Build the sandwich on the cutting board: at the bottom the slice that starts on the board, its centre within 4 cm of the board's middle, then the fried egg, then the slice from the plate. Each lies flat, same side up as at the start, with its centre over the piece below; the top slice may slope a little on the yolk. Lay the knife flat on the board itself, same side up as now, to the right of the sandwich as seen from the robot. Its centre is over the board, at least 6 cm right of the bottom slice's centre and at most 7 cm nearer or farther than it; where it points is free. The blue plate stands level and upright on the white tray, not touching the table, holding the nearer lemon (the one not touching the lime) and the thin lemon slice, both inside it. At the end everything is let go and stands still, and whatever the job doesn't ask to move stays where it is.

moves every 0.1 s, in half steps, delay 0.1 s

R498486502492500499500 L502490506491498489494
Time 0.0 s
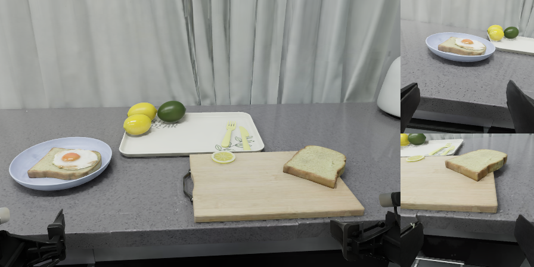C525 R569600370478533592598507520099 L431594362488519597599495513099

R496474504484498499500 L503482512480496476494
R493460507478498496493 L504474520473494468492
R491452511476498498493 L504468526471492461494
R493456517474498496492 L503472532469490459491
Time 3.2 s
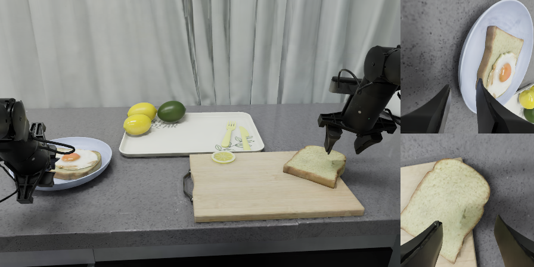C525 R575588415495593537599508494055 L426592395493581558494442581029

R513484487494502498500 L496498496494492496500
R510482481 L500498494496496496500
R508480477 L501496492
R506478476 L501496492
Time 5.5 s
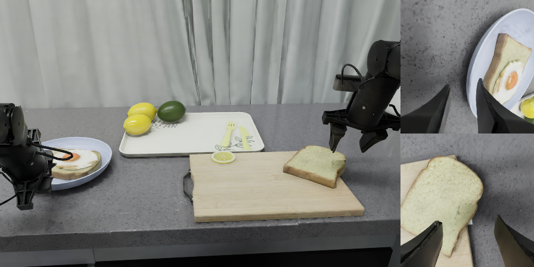C525 R577586413497594534599507492055 L424595394492582556487443581029

L495530514
L495532514
L495526512
L495526510
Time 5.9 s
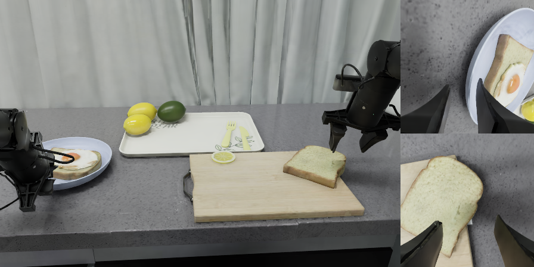C525 R577586413497594534599507492055 L424597395492582556487443581029

L495526510
L497524510
L497522508
L498520506
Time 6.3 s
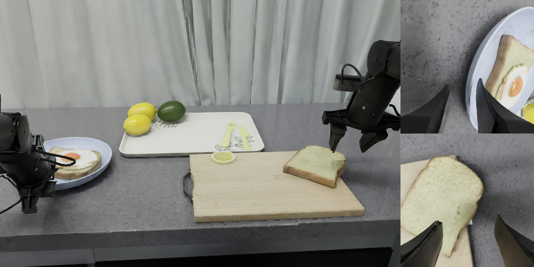C525 R577586413497594534599507492055 L424600397491582556486443581029

L498518504498500502471
L498516502498500502471
L498514502498500502486
L498518498
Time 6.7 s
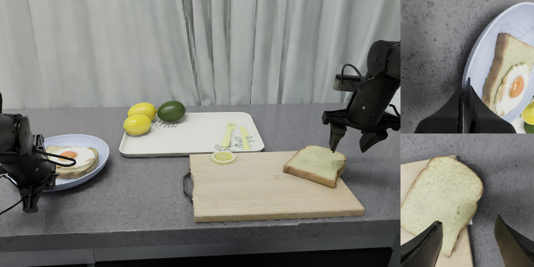C525 R577586413497594534599507492055 L424599398491582557487442580002

L498518498
L498516496
L500516496
L500514494
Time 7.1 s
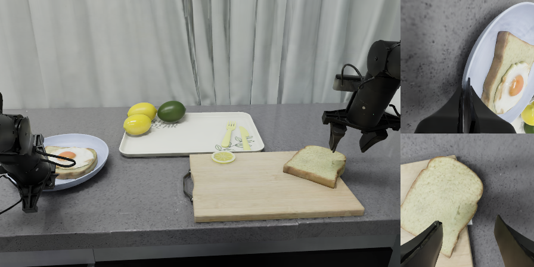C525 R577586413497594534599507492055 L423600398490581558487442580002

L500514494
L501514492
L501514492
L501514492
L501514492
L501512492
L503504484
L504494476
L508478475492504497527
